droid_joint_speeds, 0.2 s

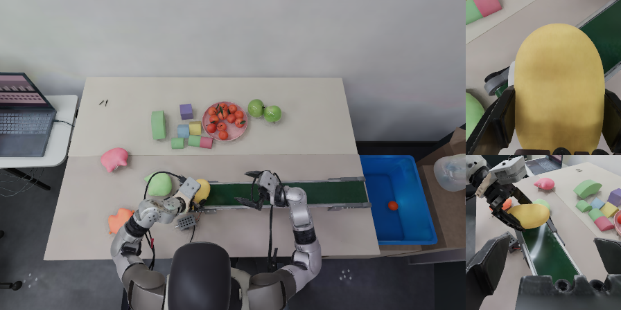R joints -31 -47 -2 -11 38 41 65, 298 -94 217, 28 90 -34, 93 -34 -11, 85. L joints -44 43 -19 -21 -92 77 38, 300 57 130, 51 -41 -76, -62 -78 1, 62. Camera 33 -48 1066, 41 -2 -91, 0 -100 2

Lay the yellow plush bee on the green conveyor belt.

[0.00, 0.00, 0.00, 0.00, 0.00, 0.00, 0.00, 0.01, -0.77, -0.19, -0.76, 0.56, 0.88, -0.02, -1.28, 0.29]
